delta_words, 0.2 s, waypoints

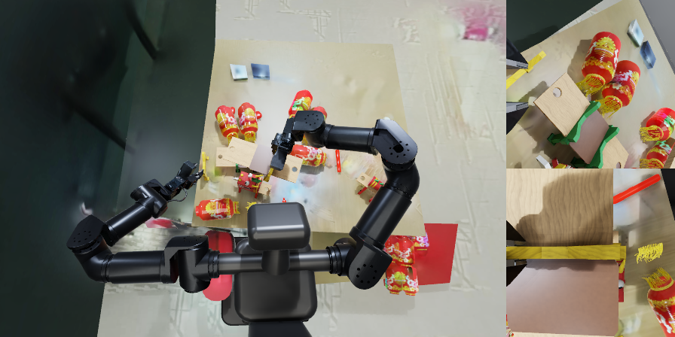R 100 976 407, -13 99 4, -93 -13 34, 12. L -275 1097 371, 35 65 67, 77 21 -60, 34. Camera 1326, -1 95 32, 100 1 0

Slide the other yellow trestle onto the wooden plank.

R right 0 close 12 L right 2 down 19 away 1 tipnear 4 ccw 8 tipright 2 open 1
